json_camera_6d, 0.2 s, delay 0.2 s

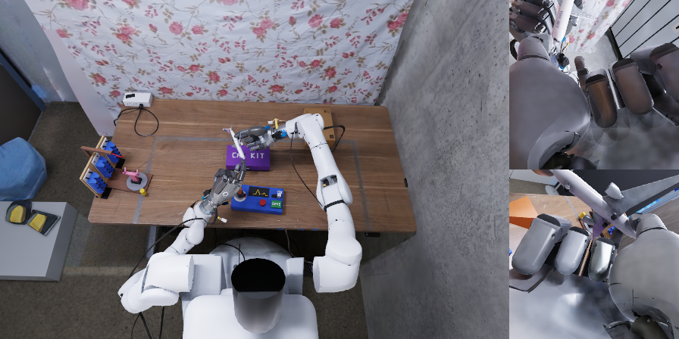R -80 -129 1222, -84 27 -46, 35 -37 -86, 14, tips -53 -152 226, -54 -174 228, -21 -142 134, -1 -145 130, 17 -145 120. L -60 -22 1186, 9 -91 41, 36 -35 -86, 36, tips -78 145 216, -79 194 217, -35 150 115, -16 152 116, 7 158 114. Camera 1306, 2 -49 -87
{"right": {"position": [-0.080, -0.129, 1.222], "rotation": [0.403, 0.890, -0.214, 0.351, -0.366, -0.862], "gripper": 0.014, "thumb": [-0.053, -0.152, 0.226], "index": [-0.054, -0.174, 0.228], "middle": [-0.021, -0.142, 0.134], "ring": [-0.001, -0.145, 0.130], "little": [0.017, -0.145, 0.120]}, "left": {"position": [-0.060, -0.022, 1.186], "rotation": [-0.928, -0.228, -0.295, 0.361, -0.352, -0.864], "gripper": 0.036, "thumb": [-0.078, 0.145, 0.216], "index": [-0.079, 0.194, 0.217], "middle": [-0.035, 0.150, 0.115], "ring": [-0.016, 0.152, 0.116], "little": [0.007, 0.158, 0.114]}}

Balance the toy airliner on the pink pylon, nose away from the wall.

{"right": {"position": [-0.080, -0.130, 1.221], "rotation": [0.402, 0.890, -0.213, 0.353, -0.366, -0.861], "gripper": 0.000, "thumb": [-0.053, -0.152, 0.226], "index": [-0.054, -0.174, 0.228], "middle": [-0.021, -0.142, 0.134], "ring": [-0.001, -0.145, 0.130], "little": [0.017, -0.146, 0.120]}, "left": {"position": [-0.057, -0.029, 1.190], "rotation": [-0.927, -0.231, -0.296, 0.363, -0.350, -0.863], "gripper": 0.035, "thumb": [-0.078, 0.145, 0.216], "index": [-0.079, 0.194, 0.217], "middle": [-0.035, 0.150, 0.115], "ring": [-0.016, 0.152, 0.116], "little": [0.007, 0.158, 0.113]}}
